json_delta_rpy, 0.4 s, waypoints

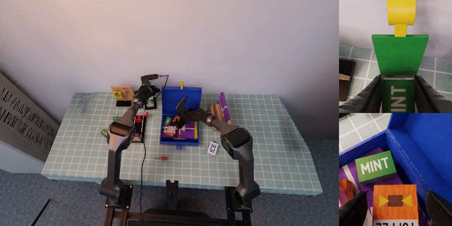R 411 5 62, 32 52 -79, 85 -53 -1, 61. L 566 184 124, 61 7 -79, 13 -99 1, 32. Camera -126 20 1053, 50 3 -86, 2 -100 -2

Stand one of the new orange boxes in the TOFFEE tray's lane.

{"right": {"position": {"x": -1.3, "y": 0.2, "z": -2.7}, "rotation": {"roll": -0.4, "pitch": -0.3, "yaw": 0.0}, "grip": 0.57}, "left": {"rotation": {"roll": -0.5, "pitch": 0.4, "yaw": 0.5}, "grip": 0.27}}
